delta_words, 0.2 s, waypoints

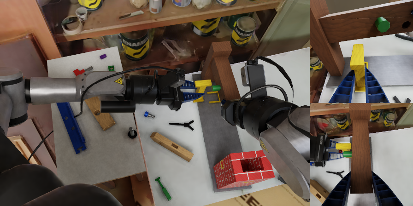R 207 608 270, -7 80 59, 99 1 11, 40. L 141 714 356, 96 27 10, 10 2 -99, 18. Camera 775, 0 91 41, 100 0 0

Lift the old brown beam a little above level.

R close 40 L right 3 tipaway 0 close 18
